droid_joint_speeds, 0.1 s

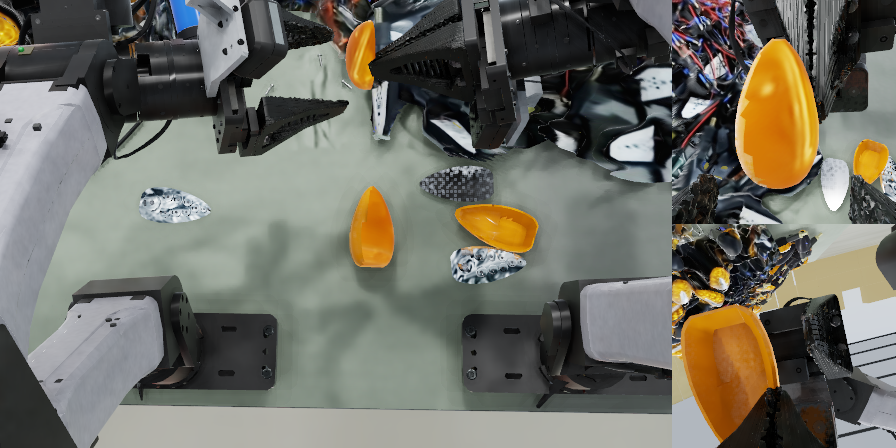R joints 3 84 52 -67 -74 95, 204 -12 193, -8 96 -27, -97 -1 26, 3. L joints 4 65 31 -30 72 62, 210 36 170, 18 -94 -27, -98 -19 1, 61. Camera -36 2 704, 22 4 -97, 1 -100 -4

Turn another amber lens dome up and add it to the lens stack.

[0.00, 0.00, 0.00, -0.01, 0.00, 0.00, 1.00, -0.23, -0.08, -0.14, 0.67, -0.18, -0.64, 0.35]
